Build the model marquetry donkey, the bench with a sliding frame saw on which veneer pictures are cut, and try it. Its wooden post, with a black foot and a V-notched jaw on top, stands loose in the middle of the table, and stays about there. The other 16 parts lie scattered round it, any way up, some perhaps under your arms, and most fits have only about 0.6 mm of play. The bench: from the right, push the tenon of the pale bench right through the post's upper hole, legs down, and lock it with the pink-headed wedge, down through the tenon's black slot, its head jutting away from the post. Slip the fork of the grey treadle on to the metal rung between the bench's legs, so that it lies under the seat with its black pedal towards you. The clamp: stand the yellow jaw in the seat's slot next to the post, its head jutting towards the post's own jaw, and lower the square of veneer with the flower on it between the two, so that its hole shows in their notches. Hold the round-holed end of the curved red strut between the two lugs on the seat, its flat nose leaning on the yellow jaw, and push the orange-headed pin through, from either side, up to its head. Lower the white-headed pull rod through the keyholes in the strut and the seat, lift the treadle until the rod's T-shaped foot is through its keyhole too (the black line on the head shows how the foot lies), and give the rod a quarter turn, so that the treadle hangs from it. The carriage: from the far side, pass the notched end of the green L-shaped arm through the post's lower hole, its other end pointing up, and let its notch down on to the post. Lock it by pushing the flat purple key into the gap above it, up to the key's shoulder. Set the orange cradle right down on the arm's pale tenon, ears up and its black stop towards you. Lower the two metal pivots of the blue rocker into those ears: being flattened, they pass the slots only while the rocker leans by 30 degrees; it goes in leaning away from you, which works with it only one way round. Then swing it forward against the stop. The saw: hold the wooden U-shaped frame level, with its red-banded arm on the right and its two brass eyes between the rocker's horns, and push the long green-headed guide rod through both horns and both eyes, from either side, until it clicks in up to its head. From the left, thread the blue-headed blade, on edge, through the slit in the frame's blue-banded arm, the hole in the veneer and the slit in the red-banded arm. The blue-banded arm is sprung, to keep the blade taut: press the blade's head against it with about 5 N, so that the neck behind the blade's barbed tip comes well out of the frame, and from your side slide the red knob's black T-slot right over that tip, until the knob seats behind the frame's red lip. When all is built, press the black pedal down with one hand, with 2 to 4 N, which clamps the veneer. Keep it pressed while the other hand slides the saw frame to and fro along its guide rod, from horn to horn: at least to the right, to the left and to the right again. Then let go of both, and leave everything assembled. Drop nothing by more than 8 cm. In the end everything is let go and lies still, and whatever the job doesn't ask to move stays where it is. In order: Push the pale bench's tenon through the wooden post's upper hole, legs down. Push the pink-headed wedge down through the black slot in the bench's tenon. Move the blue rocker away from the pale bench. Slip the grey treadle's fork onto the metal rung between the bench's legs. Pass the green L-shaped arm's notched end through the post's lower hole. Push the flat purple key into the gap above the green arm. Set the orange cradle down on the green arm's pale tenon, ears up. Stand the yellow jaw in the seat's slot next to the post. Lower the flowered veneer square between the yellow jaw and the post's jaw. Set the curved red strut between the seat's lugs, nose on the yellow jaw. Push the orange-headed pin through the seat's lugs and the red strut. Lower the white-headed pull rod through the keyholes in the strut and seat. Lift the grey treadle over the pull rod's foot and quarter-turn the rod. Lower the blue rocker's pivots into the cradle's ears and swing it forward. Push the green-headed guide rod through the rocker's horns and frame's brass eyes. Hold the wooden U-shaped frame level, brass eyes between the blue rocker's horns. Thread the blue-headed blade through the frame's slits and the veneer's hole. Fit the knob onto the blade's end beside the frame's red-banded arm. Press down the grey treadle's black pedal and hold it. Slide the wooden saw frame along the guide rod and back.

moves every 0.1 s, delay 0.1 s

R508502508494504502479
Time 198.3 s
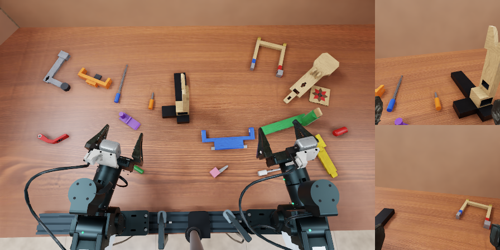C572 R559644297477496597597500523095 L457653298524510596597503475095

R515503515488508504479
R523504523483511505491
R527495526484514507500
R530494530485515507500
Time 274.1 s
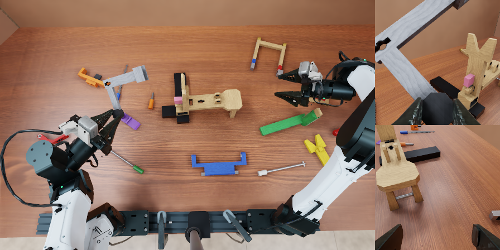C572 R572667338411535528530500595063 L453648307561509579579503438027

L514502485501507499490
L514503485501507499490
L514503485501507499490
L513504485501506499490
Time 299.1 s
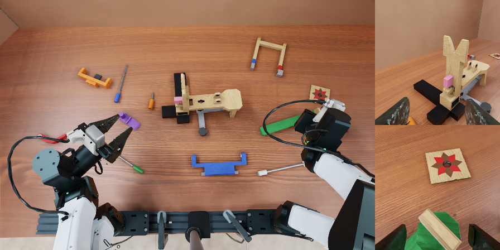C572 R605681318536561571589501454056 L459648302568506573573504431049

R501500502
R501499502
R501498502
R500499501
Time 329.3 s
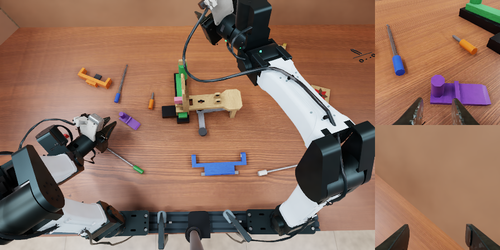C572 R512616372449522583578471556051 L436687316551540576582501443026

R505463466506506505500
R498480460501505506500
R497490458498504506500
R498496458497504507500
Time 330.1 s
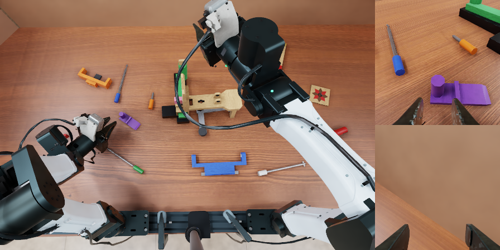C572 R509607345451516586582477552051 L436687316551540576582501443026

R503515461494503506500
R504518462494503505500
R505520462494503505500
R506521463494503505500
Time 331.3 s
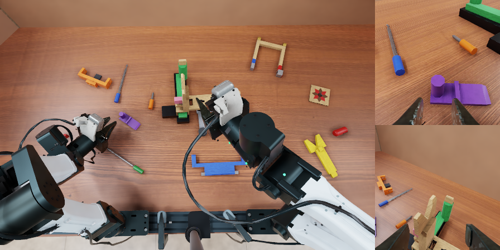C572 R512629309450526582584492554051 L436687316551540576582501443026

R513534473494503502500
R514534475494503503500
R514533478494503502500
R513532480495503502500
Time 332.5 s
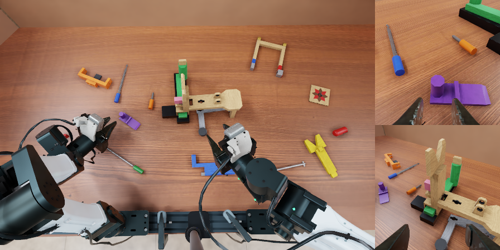C572 R519647293450531581585499553051 L437687316552540576582501443026

R505512495
R505513495
R505512496
R504510498
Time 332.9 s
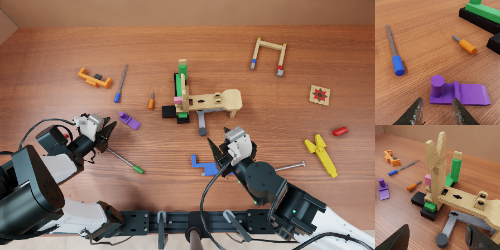C572 R519648292450531581585500553051 L437687316552540576582501443026

R504507499
R503508499
R503508499
R503508499
R502505499
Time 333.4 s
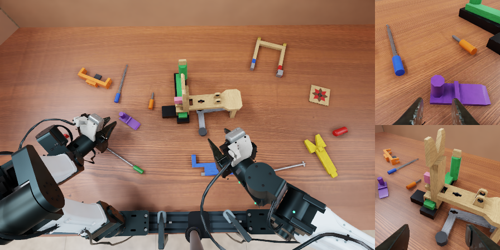C572 R520650292451532581585500552051 L437687316552540576582501443026

R502503499
hold
hold
hold
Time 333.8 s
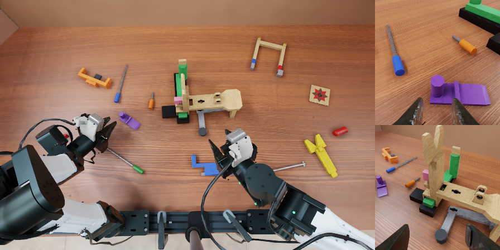C572 R520650292451532581586501552051 L437687316552540576582501443026

hold
L503504505
L506508509500501499500
L509513512
L512520512496500497500
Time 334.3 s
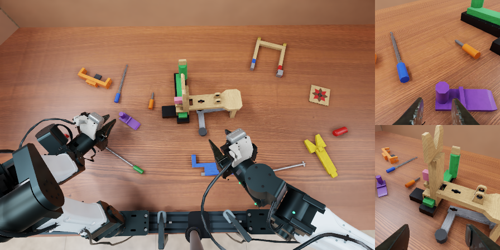C572 R520650292451532581586501552051 L437687319552537577581506442026

L510520512496499497500
L507520511494498497500
L504518508493497498500
L502514509495497499500
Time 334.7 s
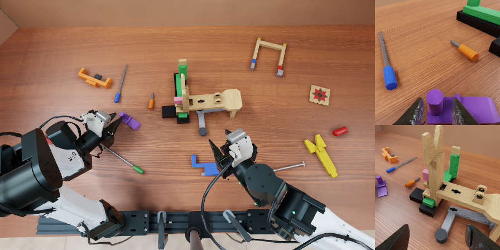C572 R520650292451532581586501552051 L441690321554537575580503441026

L500512510497497500500
L500513510497498500500
L500512511497498500500
L500511512498498500500
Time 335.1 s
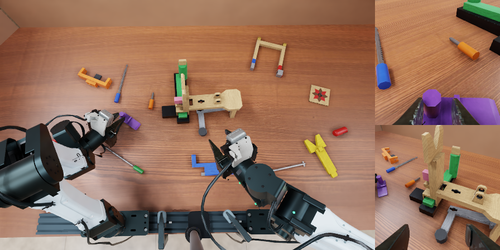C572 R520650292451532581586501552051 L442692322554538575581502441026

L500511513498498501500
L499510510497497500500
L498508508498497501500
L497507508498497501500
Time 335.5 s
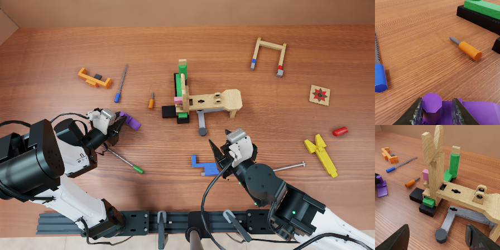C572 R520650292451532581586501552051 L443693324554538575581502441026

L498508506498498501500
L498508506
L498507506
L498505505
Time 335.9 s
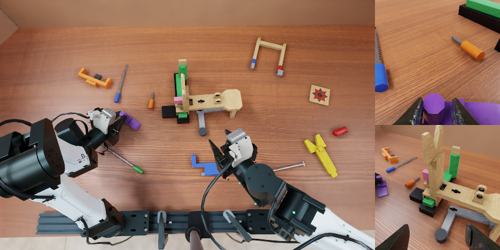C572 R520650292451532581586501552051 L443695324553539575581501442026

L498502504
L499501502
hold
hold
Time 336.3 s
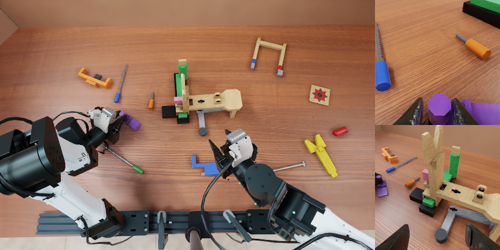C572 R520650292451532581586501552051 L442695325552540576582502443026

hold
L500500500500500499481
L500500500500500499481
L500500500500500500492
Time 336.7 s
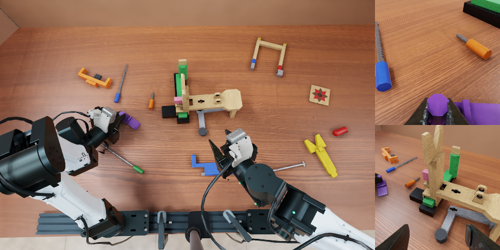C572 R520650292451532581586501552051 L442695326552539576582502443015

L500500499500500500493
L500500499500500500493
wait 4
L500490500
L500479500
L505468508500505501490
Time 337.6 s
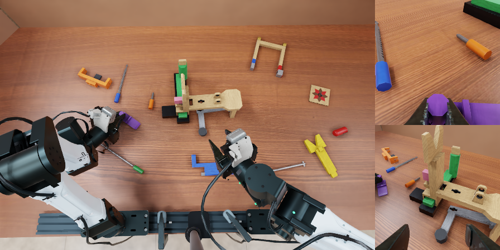C572 R520650292451532581586501552051 L443695325553541574582498443015

L509458519503509503490
L516460531506515504490
L522466535508519505490
L520476527508517504490
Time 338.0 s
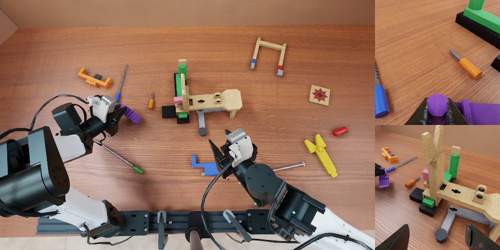C572 R520650292451532581586501552051 L447686332560544566575495435015

L524482524507518503490
L528489522504520502490
L526490519504518501490
L528487520507518501490
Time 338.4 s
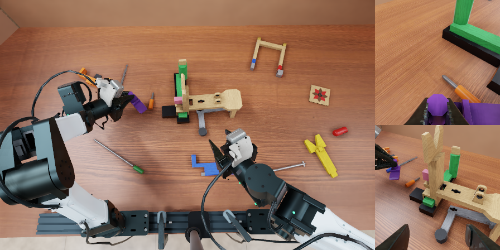C572 R520650292451532581586501552051 L455683340570545555563497422015

L532487519506520500490
L530490516505518500490
L532490515507518500490
L535491515506519499490
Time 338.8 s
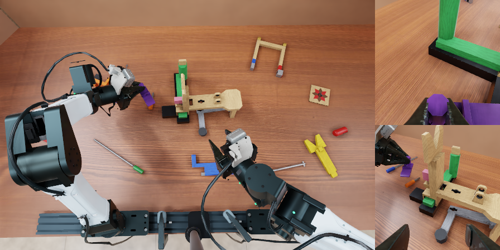C572 R520650292451532581586501552051 L464681346578545543549498413015

L533492512506517498490
L536494511506518497490
L538496509505519497490
L535497509506518497490
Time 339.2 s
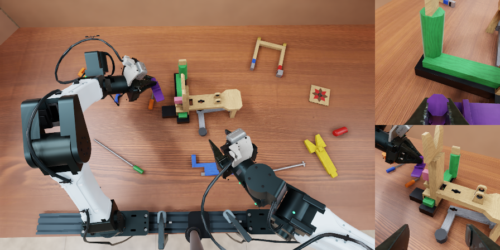C572 R520650292451532581586501552051 L476681350585545528533497406015

L535497506507517496490
L532497504506515496490
L529497503505513496490
L521497501505510496490
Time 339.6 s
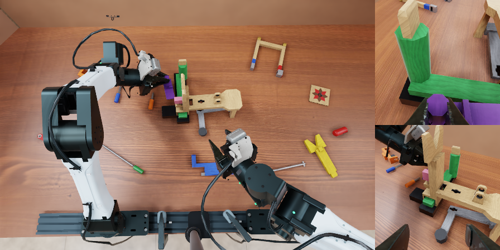C572 R520650292451532581586501552051 L487682352589543516518499402015

L517498501504508496490
L515499501502506496490
L515500500502506496490
L514500499501506496490
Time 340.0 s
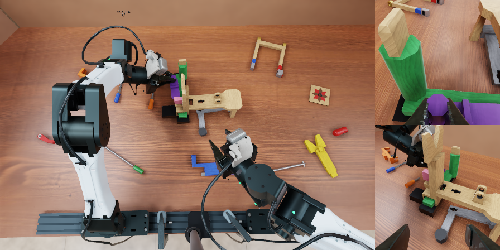C572 R520650292451532581586501552051 L491683352590542512513500401015

L511499499501505496490
L509500500501504496490
L509501499501503497490
L509502499501503497490
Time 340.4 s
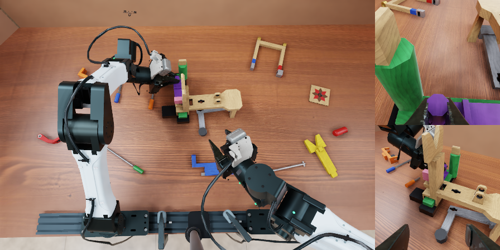C572 R520650292451532581586501552051 L493684352590542509510500401015

L509502500501502497490
L506501499500502497490
L504500498499501497490
L503500497498501497490
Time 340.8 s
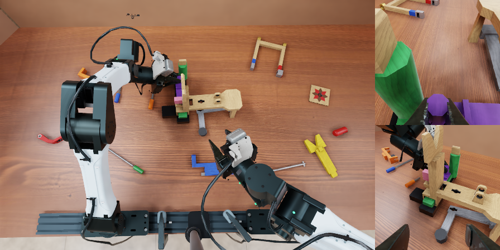C572 R520650292451532581586501552051 L495685353591541510509502400015

L503500497498501497490
L503500496498501497490
L503501497498501498490
L502501497
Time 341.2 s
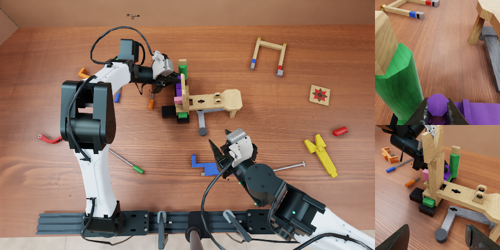C572 R520650292451532581586501552051 L495684353591540509509502400015

L501502498
L500501499
L500500499
hold
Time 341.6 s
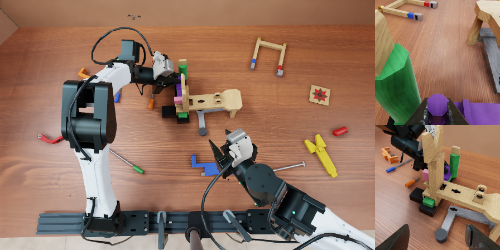C572 R520650292451532581586501552051 L496685352592539508509501400015

hold
L500500499
L500500498
L500500498499501501490
L500500497
hold
L500499501503501500490
L501499500503501500490
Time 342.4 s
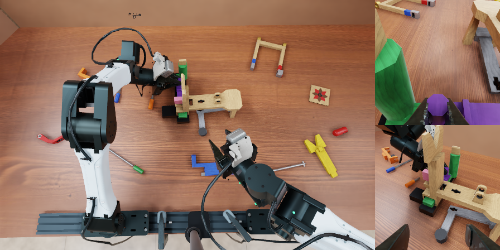C572 R520650292451532581586501552051 L496685351592540507508497400015

L501500500503501500490
L501500498
L500500498
L500500497
L500499497
L500499496
L500499496
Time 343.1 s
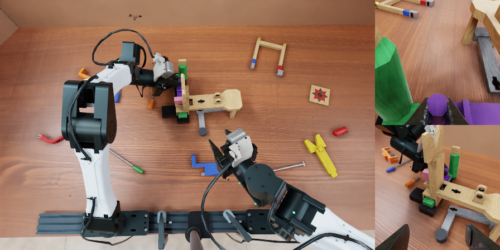C572 R520650292451532581586501552051 L496686350592538506508497400015

L500499496
L499499495
L499499495502500503490
L499499494501499503490
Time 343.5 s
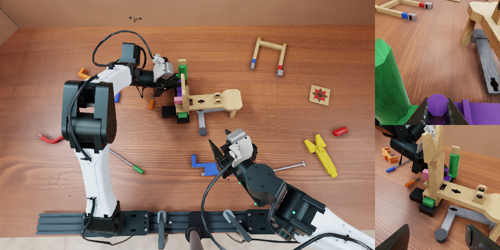C572 R520650292451532581586501552051 L496685349593537506507498400015

L499499494501499503490
L499500494500499503490
L500500495500499503490
L500499496501499503490
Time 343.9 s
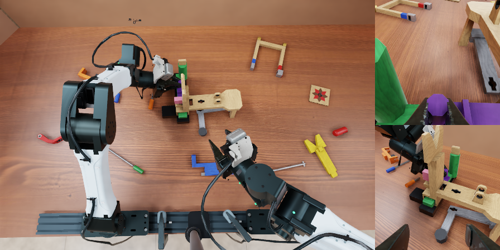C572 R520650292451532581586501552051 L496685349593537506507498400015

L500499496500500503490
L500500496500500503490
L500499497501500503490
L500499498501500503490
